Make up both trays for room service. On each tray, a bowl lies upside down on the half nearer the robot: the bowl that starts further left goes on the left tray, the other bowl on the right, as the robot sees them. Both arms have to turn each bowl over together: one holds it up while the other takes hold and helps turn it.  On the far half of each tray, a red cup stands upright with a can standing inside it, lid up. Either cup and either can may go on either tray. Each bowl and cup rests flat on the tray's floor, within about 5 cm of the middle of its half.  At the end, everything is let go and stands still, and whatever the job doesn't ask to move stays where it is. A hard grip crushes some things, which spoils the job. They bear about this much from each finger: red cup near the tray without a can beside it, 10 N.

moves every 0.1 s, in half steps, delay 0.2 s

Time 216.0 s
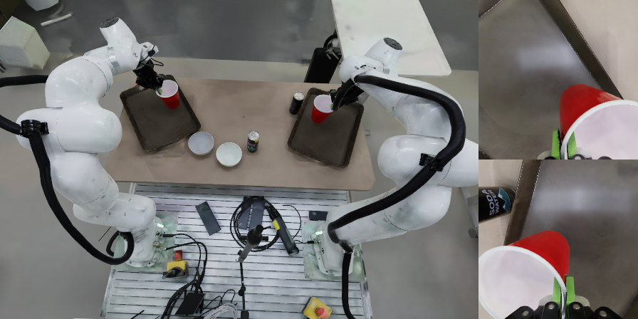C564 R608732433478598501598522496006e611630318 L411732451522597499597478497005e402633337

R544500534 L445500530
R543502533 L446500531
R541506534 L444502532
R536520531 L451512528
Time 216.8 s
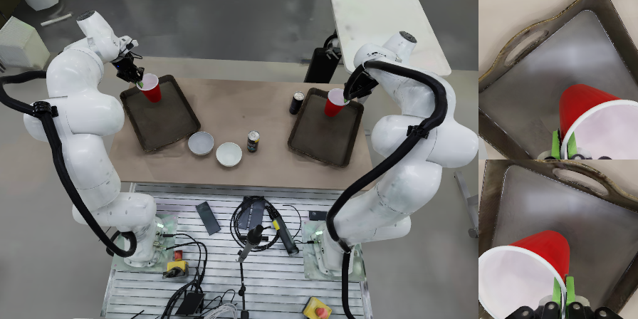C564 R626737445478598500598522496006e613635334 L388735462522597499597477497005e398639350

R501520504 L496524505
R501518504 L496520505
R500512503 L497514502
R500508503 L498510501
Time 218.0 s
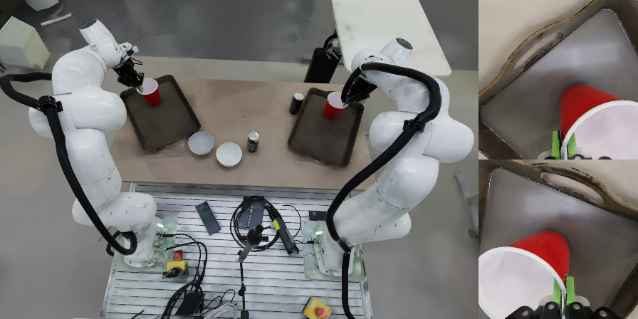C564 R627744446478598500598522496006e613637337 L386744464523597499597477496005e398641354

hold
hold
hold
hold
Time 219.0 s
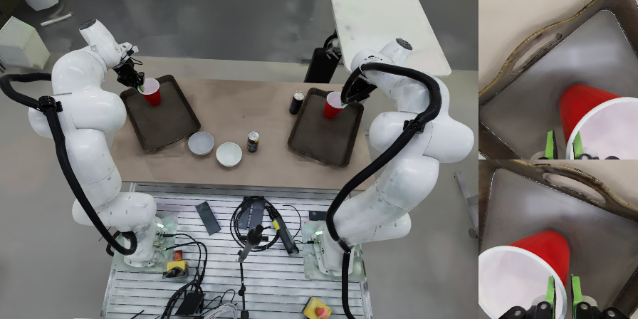C564 R627744446478597500597522496017e613637337 L386744464523597499597477496016e397641354

L493468500
L500444493498498501500
L507434487
L509454488
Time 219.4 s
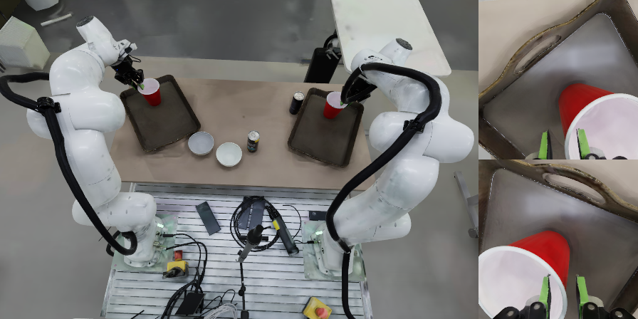C564 R627744446478597500597522496027e613637337 L385739464523597500597477496027e397640353

R503494500 L524476482497494502500
R503488500 L542488476498490504500
R504480499 L561486468499490506540
R506474498 L559492465499490506540
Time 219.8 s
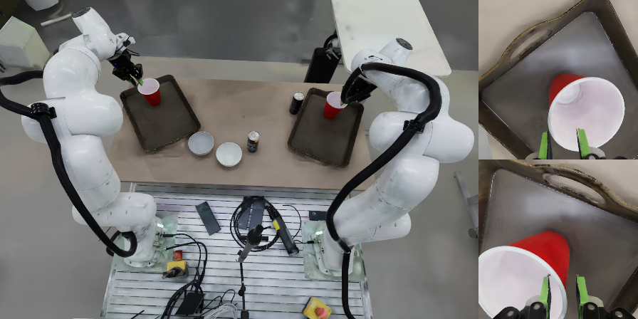C564 R627744447478597501597522496027e613637337 L388731462523597499597477499027e398638349

R506466498 L553506467498490504540
R503462498 L555506470500490503538
R495462496499498498500 L559502468500490503530
R490468497499498496500 L556502468501490504521
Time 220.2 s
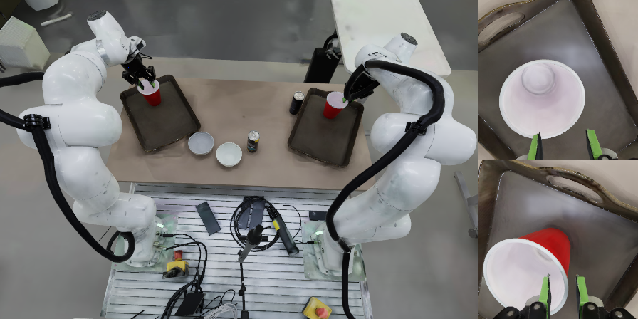C564 R628737447477597501597523497027e613636335 L402729454520598500598480507050e401634339

R479476499499496496500 L557504469499490506513
R473480498499496496500 L557504469498490504500
R470488497499496496500 L557502469498492504500
R470492497501496494500 L555502470500490503500
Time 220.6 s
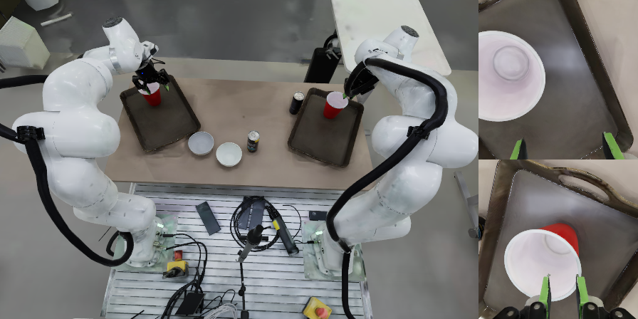C564 R624731446479598500598521499027e612635333 L415730448518598501597482514076e402631332

R468500497499496496540 L557502469500490503500
R469502499501498494540 L557504469501490504500
R469502499501498494540 L557504469499490506500
R468502497501496494538 L560502470498490504500
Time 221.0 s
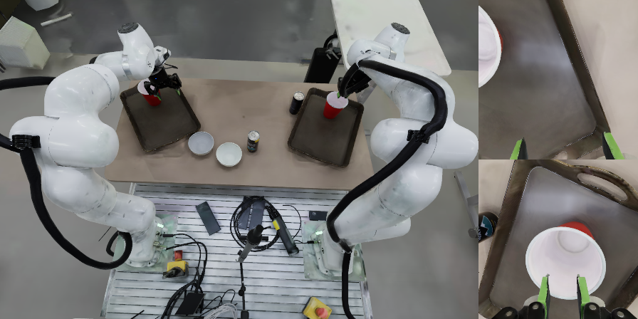C564 R617730446482598500598518502034e611634331 L428730441516599501596484521076e403630327

R468502497499496496529 L555502470500490503500
R469504499499496496520 L555502470500490503500
R469504499501496494511 L557504469500490503500
R469502499 L558502471501490504500
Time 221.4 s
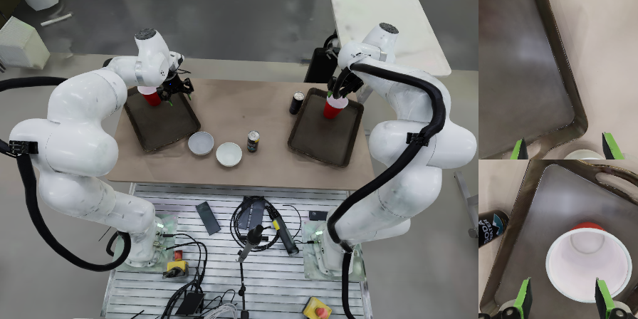C564 R610730446485599499599515506069e609634330 L441731435514599501595486528076e404629323

R469502499501498494500 L557502472501490504500
R470502497501496494500 L557502469498490504500
R469504499501496494500 L557502472498490504500
R469502499500496497500 L558502471498492504500
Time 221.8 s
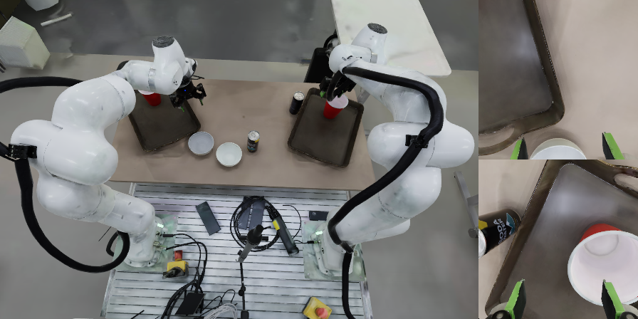C564 R603731445488599499599512509077e608634330 L454731428512599502593488535076e406629320

R469502499499496496500 L560502470500492503500
R469502499501496494500 L557504472500490503500
R467502500501496494500 L555504473501490504500
R468504501 L558504471499490506500
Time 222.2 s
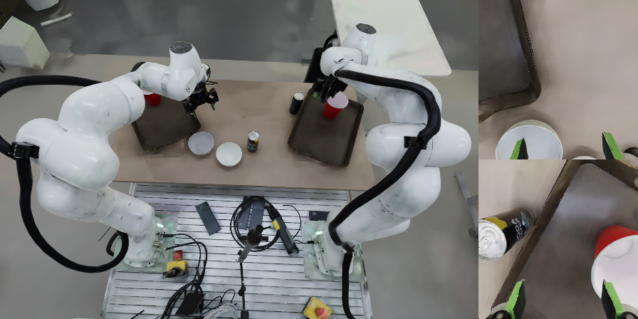C564 R596731445491600499599509512077e606634329 L467731421510599502591490541076e408629319

R470504500499498496500 L559502472498490504500
R470504500501496494500 L558502474498490504500
R468502501501496494500 L558502474500490503500
R468502501501496494500 L559502472500490503500
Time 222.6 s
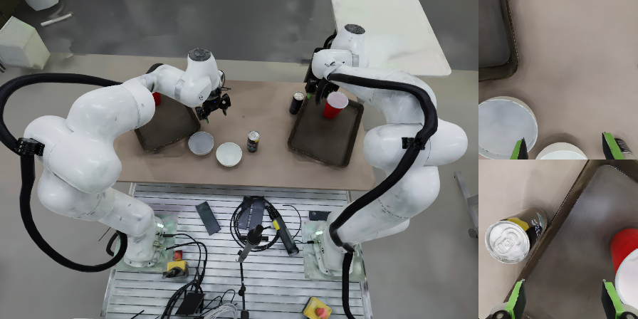C564 R589732445493600499599507515077e605634330 L480732415507600502588493548076e410629319

R468504501501496494500 L559502472498490504500
R466504501 L558502474498490504500
R468502501500496497500 L559502472498490504500
R471502502501496494500 L559500472500490503500
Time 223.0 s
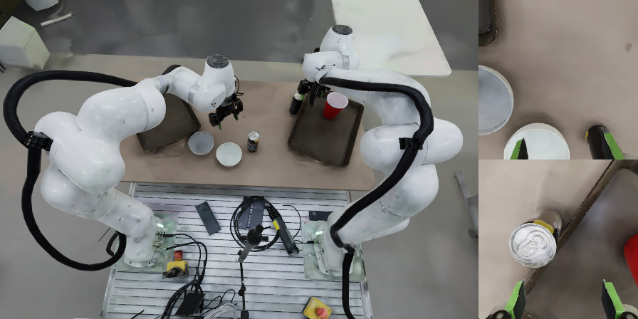C564 R582732444496600499598504518077e603634330 L492732408506600501584494554076e413630321

R474504502501496494500 L558500474499490506500
R476504501 L558502474499490506500
R487500503500500497500 L558502474498490504500
R492500503 L552502476500492503500
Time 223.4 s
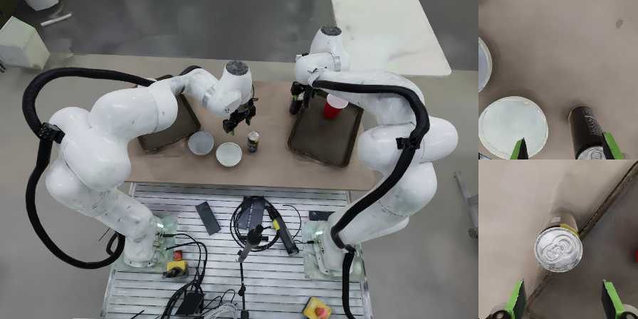C564 R576733444499600500598501521077e602634331 L504733402504600501580496559076e416631324

R494500502 L533500485500494503500
L527500489
L524500492500496503500
L526502491500494503500
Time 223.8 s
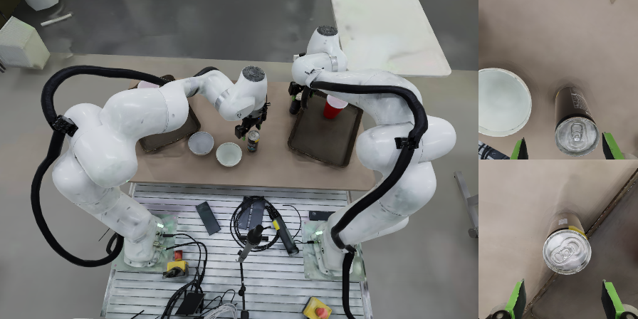C564 R573733444500600500598500522077e601635331 L515733397502600501577498564076e421632327

L521502491
R500502500 L514500495
L509500496500498503500
L509500496
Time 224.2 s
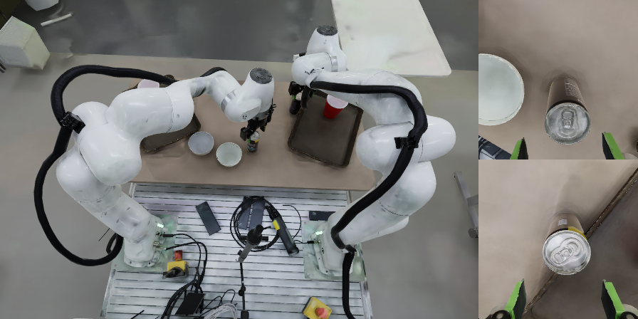C564 R573733444500600500598500521077e601635332 L519733395501600500575499566076e423633329

L513500497
L513500497500496503500
L512500496
L506500498
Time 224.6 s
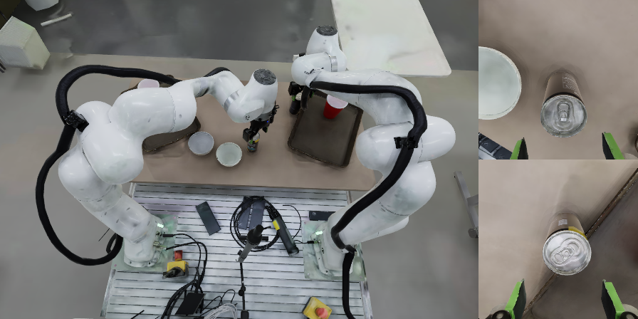C564 R573733444500600500598500521077e601635332 L522733393501600500574499567076e424634330

hold
hold
hold
R500504510 L490506510
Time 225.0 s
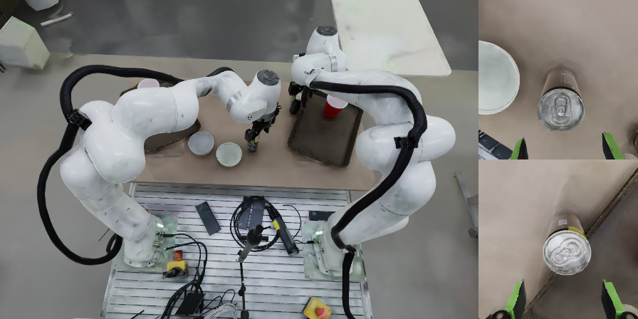C564 R573733444500600500598500521077e601635332 L523733393500600500574500568076e425634331

R500510523 L484510515
R500522533 L477524520
R499532536 L480532520
R498534524 L487538515
R500532513 L494536509
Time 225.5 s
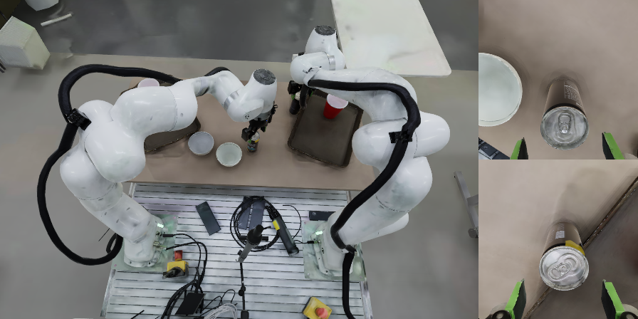C564 R573736449500600500598500521077e600636336 L520736396499600500573501568076e425634332

R498518504500498500460 L501522502502500499460
R498506501500498500460 L501506502502500499460
R498500501500498500460 L500498500500500500460
R500500500498500501460 L500500500500500500460
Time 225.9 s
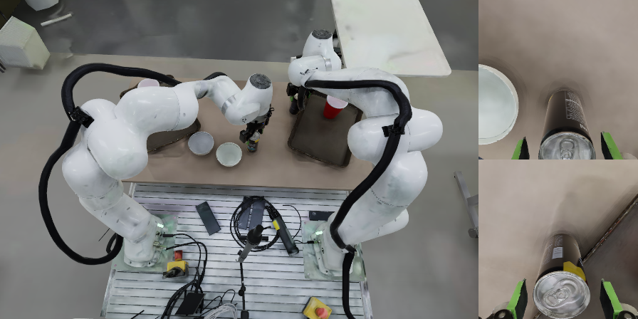C564 R573742451501600500598499522069e599639340 L518742397500600500573500568069e425635333

R500492500498500501460 L500492500500500500460
R500486500498500501460 L500486500500500500460
R500456503501500502460 L500454500500500500460
R500432500501500502460 L499430498500500500460
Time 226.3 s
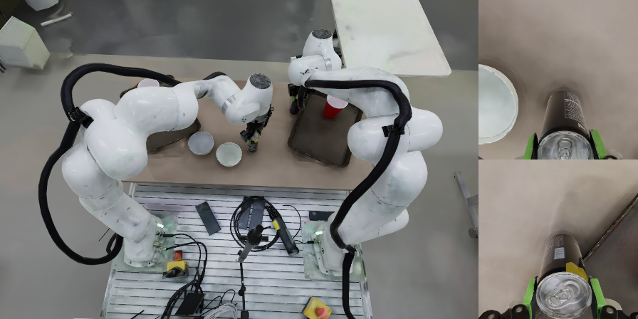C564 R573741451501600500598499522053e599638339 L518741397500600500573500568053e425635333

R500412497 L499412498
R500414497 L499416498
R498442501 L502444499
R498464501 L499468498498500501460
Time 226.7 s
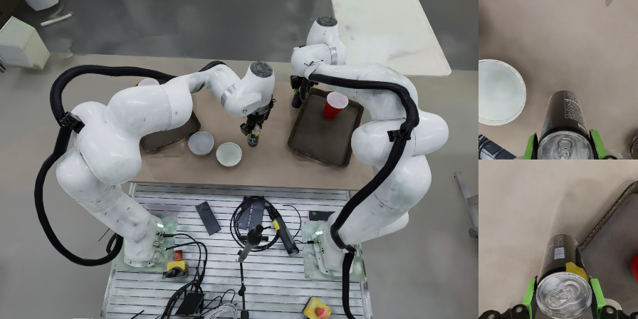C564 R573727451500600501598500522053e600637336 L518727398500600501573499568051e422633329

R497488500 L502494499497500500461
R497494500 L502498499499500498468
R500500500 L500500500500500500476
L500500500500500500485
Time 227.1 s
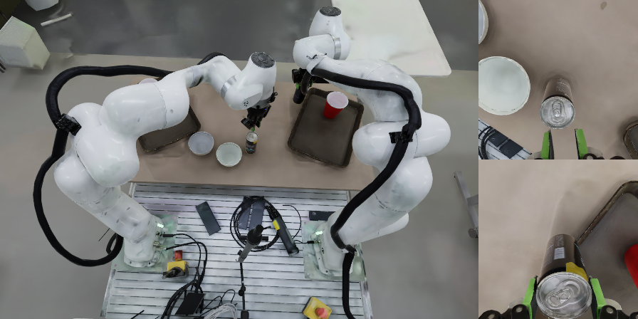C564 R573721451500600500598500522053e600636335 L518721397500600500573500568019e422633328

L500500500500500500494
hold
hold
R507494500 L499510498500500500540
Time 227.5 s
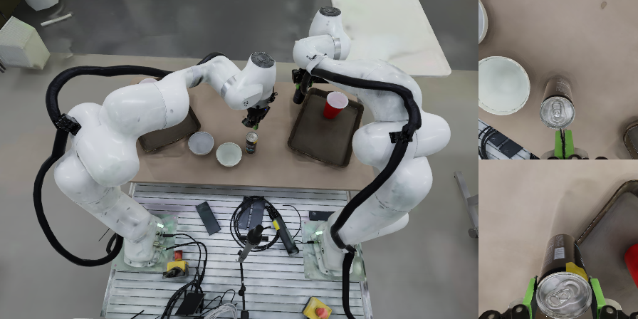C564 R573721451500600500598500522053e600636335 L518721397500600500573500568000e422633328

R517492499 L496518498500500500540
R539486495 L496530498500500500540
R554480492 L496532498500500500540
R560478490 L496534498500500500540
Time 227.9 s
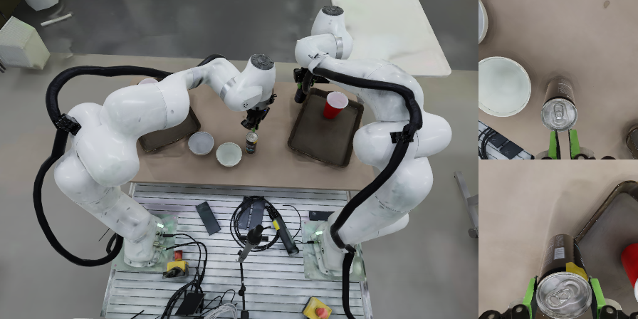C564 R575720451500600500598500522053e601636335 L518722397500600500573500568011e422633328

R557478489 L494534499502500499540
R556480490 L496534501502500499540
R558480491 L496534498500500500532
R558480491 L497536500500500500523
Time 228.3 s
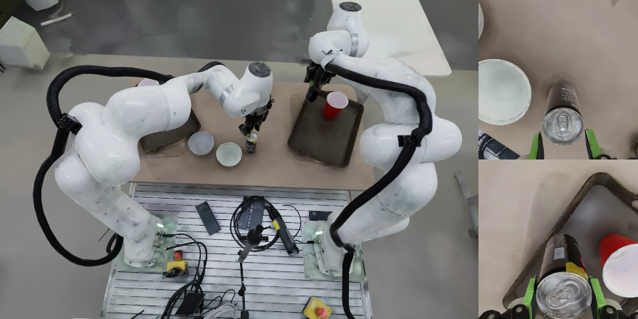C564 R589715450500600500598500522053e604634331 L516730396500600500573500568048e422633328

R557480492 L500540503502500499515
R557482492 L501540502502500499506
R560482492 L501536502
R560496492 L502520503500500500460
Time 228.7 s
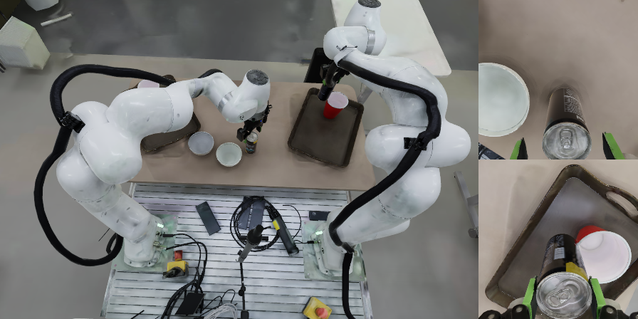C564 R602711449500600500598500522053e607633329 L516738396500600500573500568076e423633330

R557510492 L502508503500500500460
R541536494 L501498502500500500460
R528550497 L500498500500500500460
R512562499 L500492500501500502460
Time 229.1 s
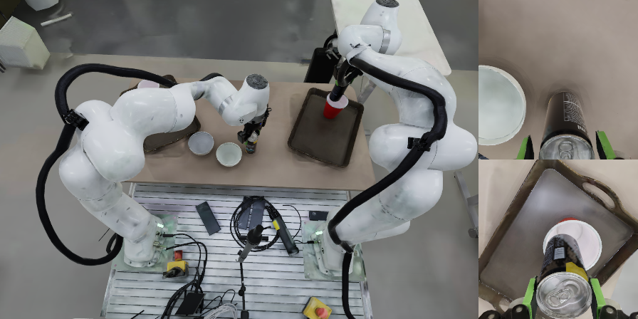C564 R613711447500600500598500522053e609633328 L516742396500600500573500568065e424634331

R506564501 L500484500501500502460
R501562502 L500456500500500500460
R500556500 L500438500500500500460
R500534500 L499450498
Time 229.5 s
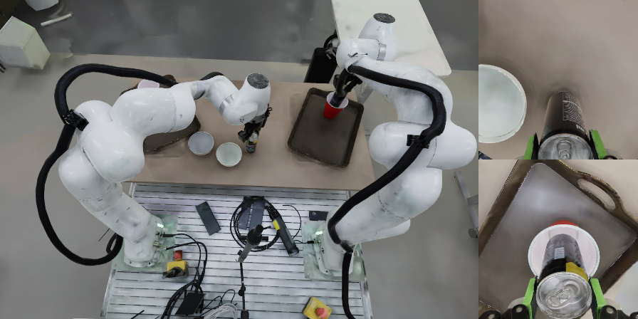C564 R617723447500600500598500522053e609633329 L516741396499600500573500568053e424634331

R500524500 L499464498
R500522500 L502472499
R500526500 L501462502
R500522503 L500466500
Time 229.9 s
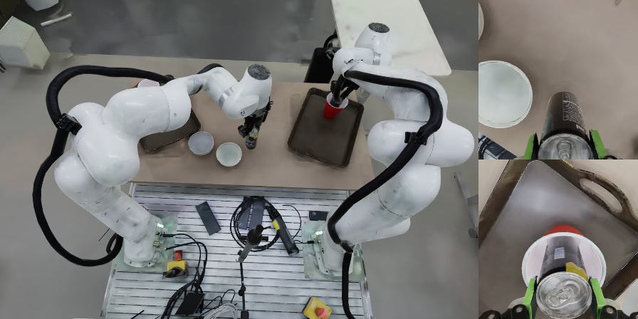C564 R617732447500600500598500522053e609634331 L516730396499600500573500568053e422633328

R500514500 L500478500
R500512500 L500484500
R500508500 L500488500
R500508500 L500486500
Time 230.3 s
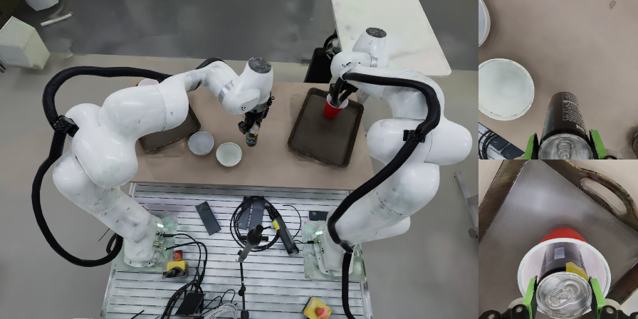C564 R617736447500600500598500522053e609635332 L516725396499600500573500568053e421632327

R500508500 L500486500
R500514500 L500482500
R501514502 L500482500
R500508500 L500488500
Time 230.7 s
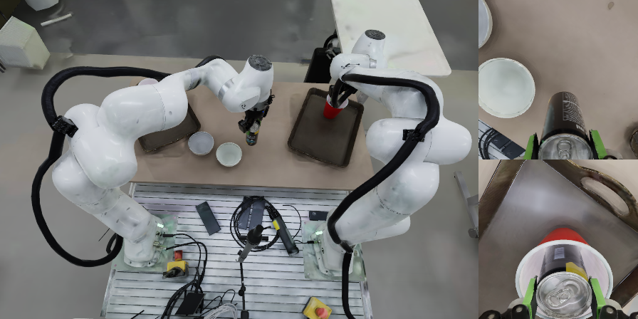C564 R617738447500600500598500522053e609635333 L516722396499600500573500568053e421632327

L500494500
hold
hold
R500498500500498500514 L491498504500502500490
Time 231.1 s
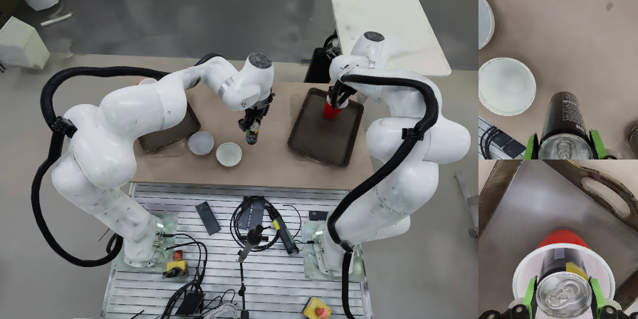C564 R617740447500600500598500522053e609635334 L516721396499600500573500568053e420632326

R500500500500500500510 L482496509500504500490
R500500500500500500510 L463496521500506500490
L449494529499510498490
R499486498 L441494532499510498490
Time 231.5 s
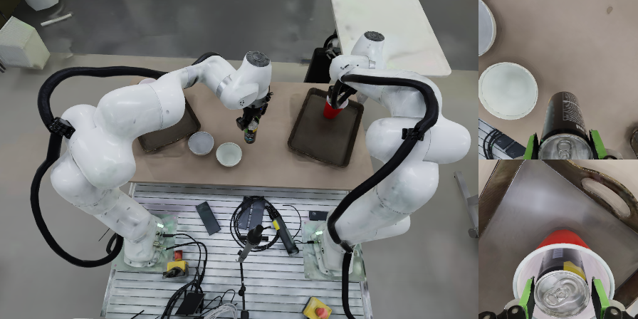C564 R617740447500600500598500522058e609635333 L514720397499600500574501567053e420632326

R499470498 L442492529502510499490
R488446494 L449494526502510499490
R477436490 L452494526500510500490
R480456493 L467498520500506500490
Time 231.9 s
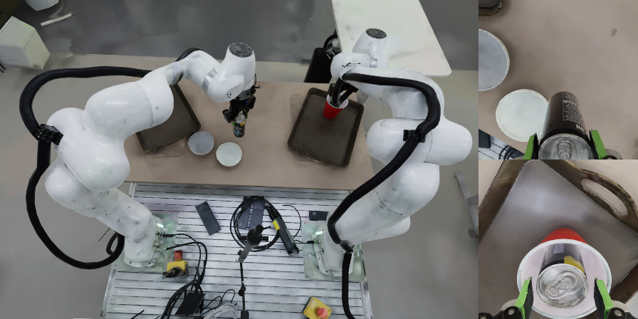C564 R617737447500600500597500522063e609635332 L502719404500600500579500561053e416630323

R469478489498500501500 L465498519500506500490
R454492482 L454494522500510500490
R433496475498500504467 L438492534500510500490
R434500473500502503467 L441492532500510500490
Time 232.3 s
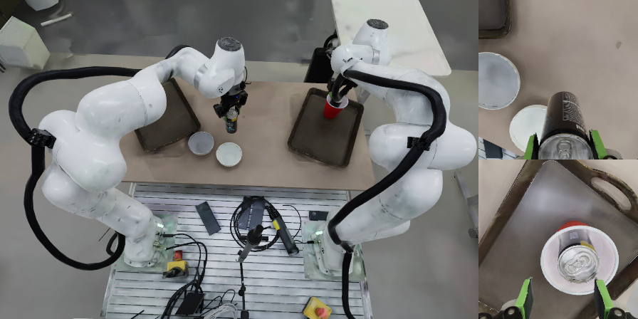C564 R610727445499600500597501523063e608633328 L493718409499600500583500556053e413630322

R442512476500502503470 L448494527500512500490
R439514479500500503480 L446494528500510500490
R436512478500500503489 L443494531500510500490
R439512479 L445494530500510500490
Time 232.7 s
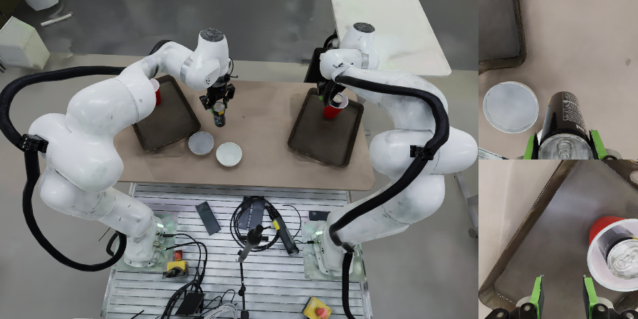C564 R596727440497600499597504522037e607632324 L480716416499600500587500549053e410629320

R437512477500500503500 L445494530500510500490
R437512477 L443494531500512500490
R440510478500502503500 L444494532500510500490
R437512477500502503500 L444492532500510500490
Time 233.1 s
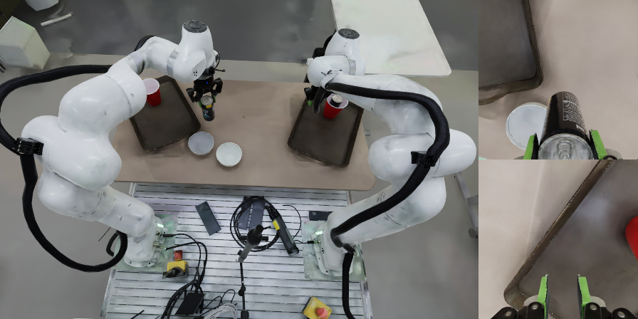C564 R584729435495600498597505523030e605631322 L469715422500600500590500543053e409629320

R437512477501500504500 L444492532500512500490
R439510479 L444492532500510500490
R440510478500500503500 L444494532500510500490
R437510477498500504500 L446494531500510500490
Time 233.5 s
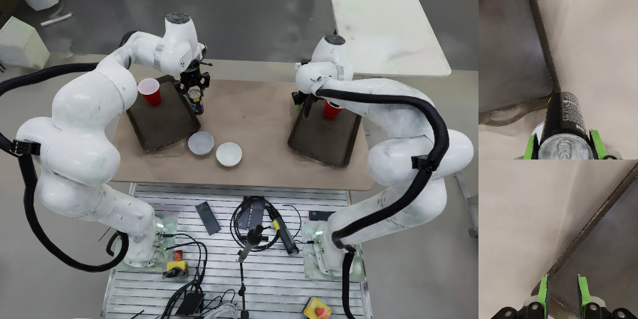C564 R569732430492600498597508522030e604631320 L456713430500600500594500534053e407629321

R437512477 L444494532501510502490
R437514480500502503500 L445494534501512502490
R436514478 L445492534498512501490
R437512480501500504500 L445494534498510501490
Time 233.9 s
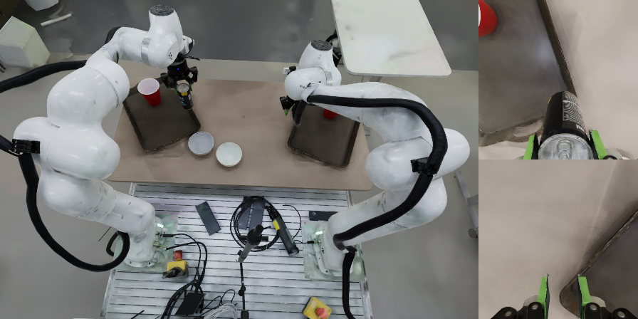C564 R556734425490599497597510522030e602631319 L443712437500600501596499527053e406629323

R439512479 L445492534500510500490
R437514480500502503500 L444494532500510500490
R437514480500502503500 L444492532500510500490
R435512481 L445494534500510500490
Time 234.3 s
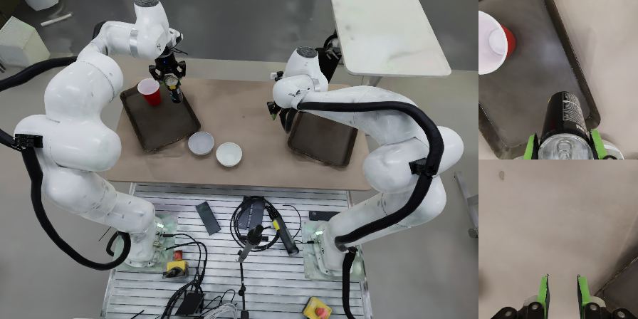C564 R544735420488599497597513523030e600631319 L433711443500600500598500520053e405630326

R437512480500500503500 L447494533500510500490
R436512478498500504500 L444494532498510501490
R437512480 L445492534498510501490
R438512482500500503500 L448492534500510500490
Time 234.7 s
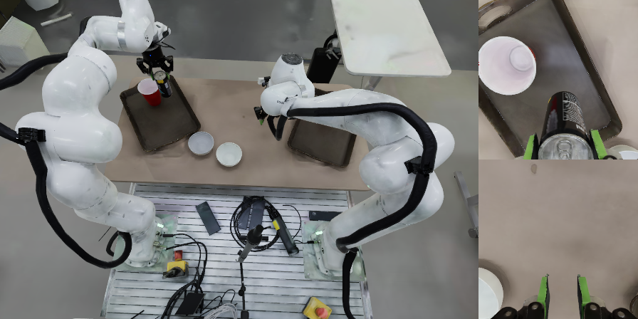C564 R529738415486599497596515522030e597632321 L419709450500600500599500511053e404631331

R434512480 L447496533500512500490
R437512480500502503500 L444498532499512498490
R437512480500500503500 L447510533499510498490
R437512480500500503500 L450522533500508500490
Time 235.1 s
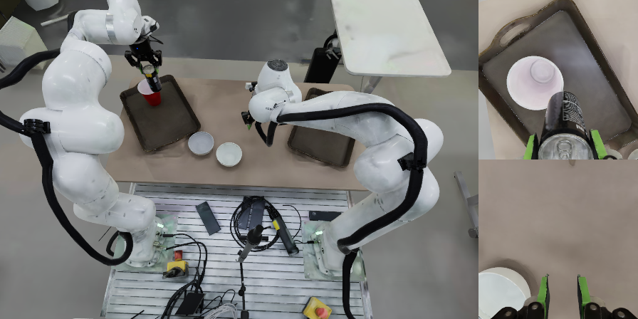C564 R516740410483599496596517522030e594633323 L407708457500600500600500503053e403633337

R434512480498502504500 L464542525500506500490
R435512481 L473554521500506500490
R437512480500500503500 L486562511
R434512480501500504500 L495564506
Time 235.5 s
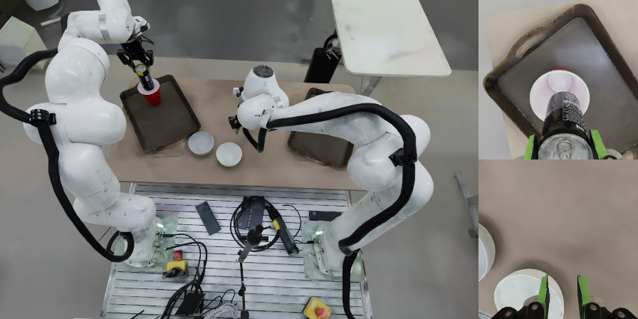C564 R502743405481598495596520522030e590634326 L397714462500600499600500497053e402635343

R437512480 L501562502
R445510484 L500558503
R463508491 L500540503
R470506493500500503500 L500530503
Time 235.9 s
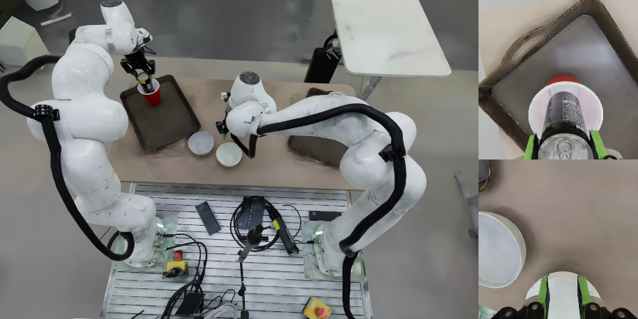C564 R489745400479598495595522522030e585636328 L396727463500600499600500496053e402637346

R474506495 L501526502
R471506492 L501530502
R474506492 L501526504
R482504496 L501516502
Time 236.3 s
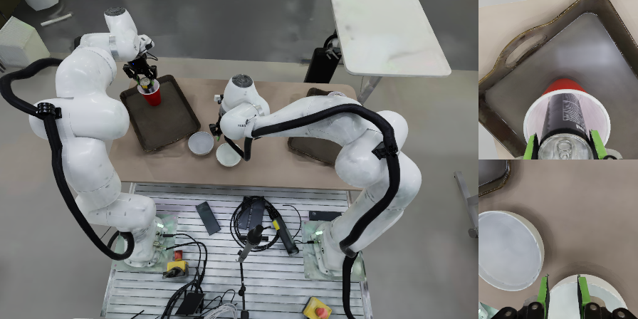C564 R484746399477597495595523522030e583638330 L396733463500600499600500496053e402637348

R489504498 L501510502
R489504498 L501512502
R485504497 L501514502
R482504496 L501516502
